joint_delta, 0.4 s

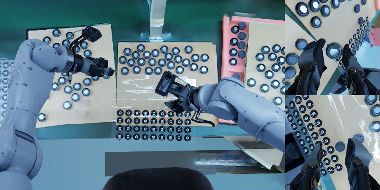R joints -20 -43 0 -93 -18 -14 38, 418 -78 109, 15 58 -80, 88 -44 -15, 40. L joints 29 -72 -42 -32 2 -38 -71, 514 123 108, -1 -74 -67, -48 -58 65, 27. Camera 192 12 1292, 20 0 -98, -1 -100 0

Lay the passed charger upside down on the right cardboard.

R454550537499474406359500 L572522434434375578453487
